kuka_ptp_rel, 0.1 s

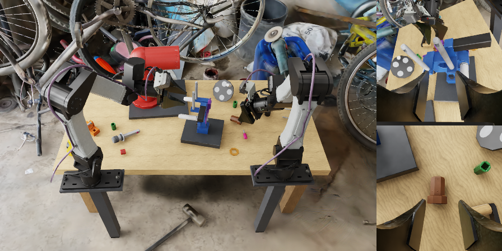R joints -2 95 28 13 -43 -46, 303 -242 454, 45 67 -59, 85 -53 4, 51. L joints -32 90 39 35 62 35, 244 11 618, -9 -99 -13, -93 13 -34, 41. Camera -578 26 1402, 66 -3 -75, -4 -100 0

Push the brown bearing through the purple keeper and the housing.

R: PTP_REL {A1 0.36, A2 1.20, A3 0.24, A4 0.65, A5 0.08, A6 0.11}
R: GRIP(50.4)
L: GRIP(41.3)
